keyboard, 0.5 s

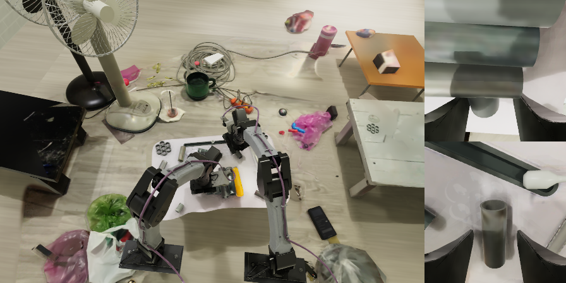R 139 965 586, -16 94 30, 87 -1 49, 51. L -51 962 392, 3 100 7, 14 7 -99, 49. Camera 985, 2 84 55, 100 -2 0

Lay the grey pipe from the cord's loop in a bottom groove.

R> x1 L> d2 w1 x43
